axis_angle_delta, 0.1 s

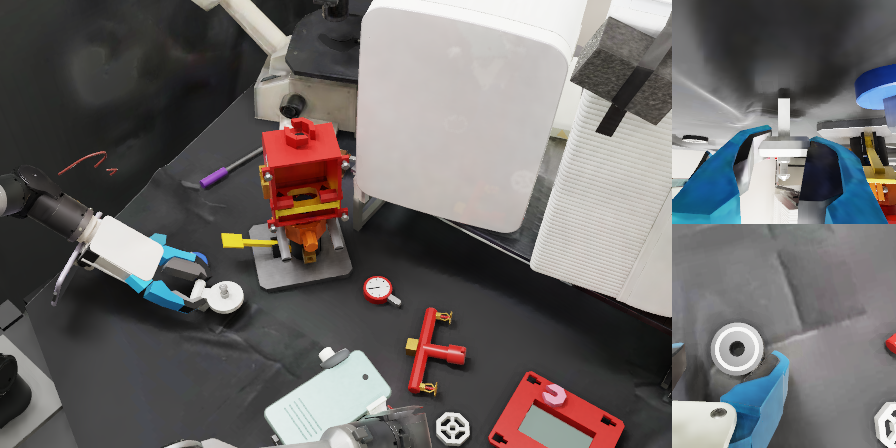R 190 -232 35, 20 41 -89, 93 -35 5, 77. L 296 96 48, 29 -73 -62, 92 39 -3, 32. Camera -191 -482 1119, 53 34 -78, 54 -84 0

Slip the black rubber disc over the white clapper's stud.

right position: 0.6 0.7 -0.8; rotation: 0.76 0.41 0.50 2.9; gripper: 7.8
left position: 0.0 0.0 0.0; rotation: 0.77 -0.47 -0.43 0.7; gripper: 0.0
